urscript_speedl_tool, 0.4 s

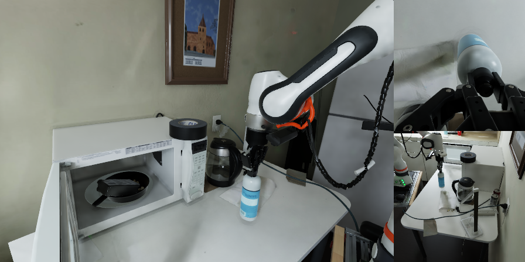R 213 336 613, 1 100 0, -74 0 -67, 28. Camera 551, 1 30 95, 100 -4 0

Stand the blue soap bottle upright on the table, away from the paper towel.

speedl(in_tool([0.000, 0.000, 0.002, 0.00, 0.00, 0.00]), a=5)
rq_move(255)
